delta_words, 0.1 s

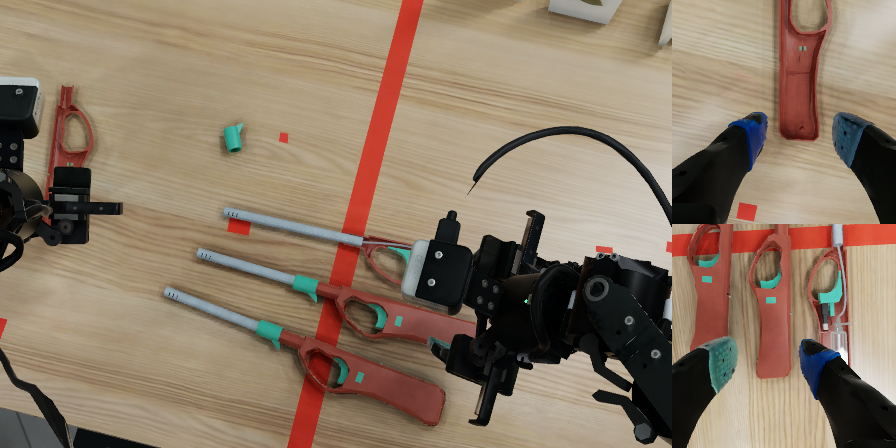R 89 830 170, -48 87 15, 29 0 96, 39. L -252 857 279, 1 94 35, 100 0 -4, 43. Camera 902, 0 96 29, 100 0 0

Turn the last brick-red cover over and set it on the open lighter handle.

R right 2 tipaway 0 close 1 L right 1 down 1 near 1 tipaway 0 open 1
